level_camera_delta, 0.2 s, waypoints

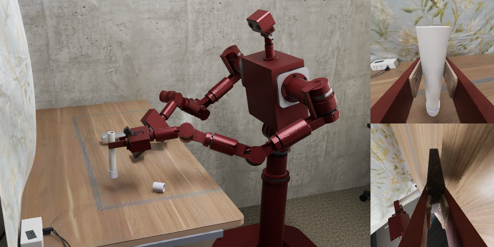R -183 742 1786, -52 52 -68, 55 81 20, 7. L -272 626 1498, -98 14 -12, -12 1 99, 27. Base. Camera 809, 0 34 94, 100 0 0

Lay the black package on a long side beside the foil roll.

R500503500500500500493 L500500500500500500473 B500500500
